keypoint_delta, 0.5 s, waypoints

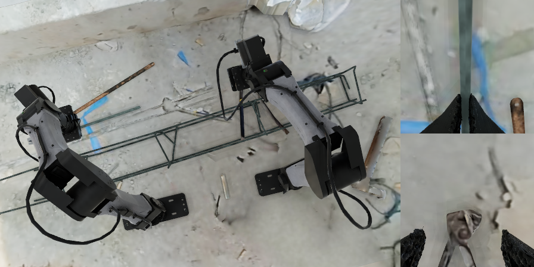R 135 951 263, -9 95 31, 96 -1 29, 74. L -389 991 99, -5 100 -3, -31 2 95, 9. Camera 1004, 0 100 9, 100 0 0

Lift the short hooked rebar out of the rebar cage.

R500538507515500503484500495 L499499500493500524508499479
